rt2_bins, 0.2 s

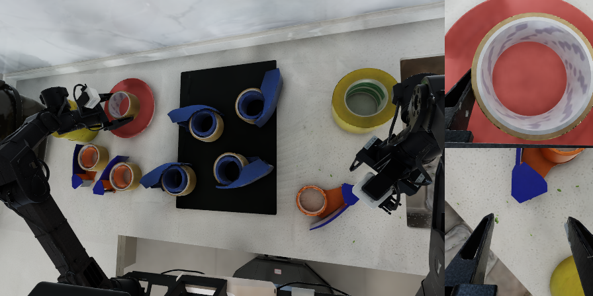R 271 -301 120, -35 35 -87, 70 71 0, 65. L 515 362 55, 38 -61 -70, -84 -55 2, 91. Camera 277 -211 719, 12 34 -93, -3 -94 -34

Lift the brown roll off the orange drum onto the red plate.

0 128 128 128 128 128 128 88 129 131 122 128 128 128 128
